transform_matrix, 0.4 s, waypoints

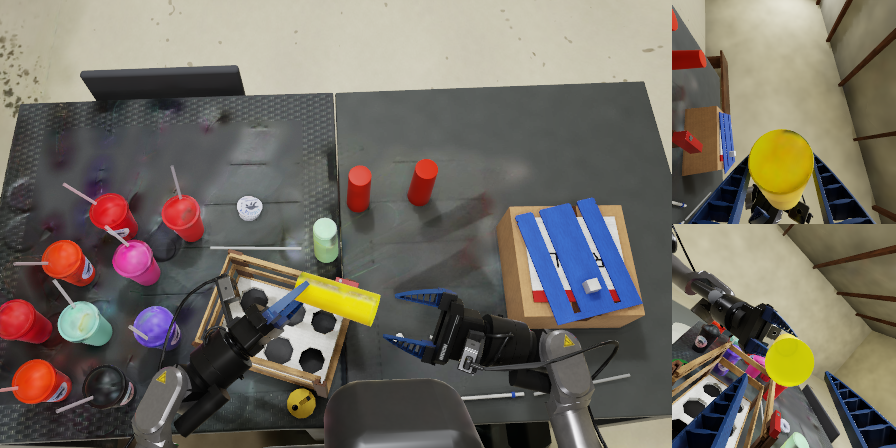R 302 -76 314, 21 97 15, 73 -26 63, 75. L 355 80 316, 61 -77 17, -13 11 98, 51. Camera 67 30 1308, 38 -1 -92, -3 -100 -1
right matrix: -0.650 0.730 0.212 0.302 0.024 -0.258 0.966 -0.076 0.760 0.632 0.150 0.314; gripper: 0.075
left matrix: 0.777 -0.133 0.615 0.355 0.628 0.110 -0.770 0.080 0.035 0.985 0.169 0.316; gripper: 0.051

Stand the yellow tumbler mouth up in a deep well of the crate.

right matrix: -0.647 0.734 0.207 0.318 0.022 -0.254 0.967 -0.024 0.763 0.630 0.148 0.323; gripper: 0.076
left matrix: 0.778 -0.131 0.614 0.354 0.627 0.115 -0.770 0.079 0.030 0.985 0.172 0.318; gripper: 0.011
